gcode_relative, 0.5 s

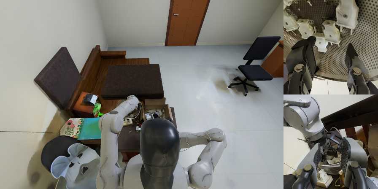R 431 -31 207, 72 56 41, 69 -63 -35, 31. L 554 204 67, 23 27 -94, -93 -21 -29, 42. Camera -107 54 1078, 66 1 -75, -1 -100 -2

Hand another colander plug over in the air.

T1 G91 G1 X0.5 Y-1.1 Z-0.5 A0.2 B0.2 C-0.3 S31.4
T2 G91 G1 X7.5 Y3.2 Z-6.3 A-2.7 B0.6 C5.9 S42.4
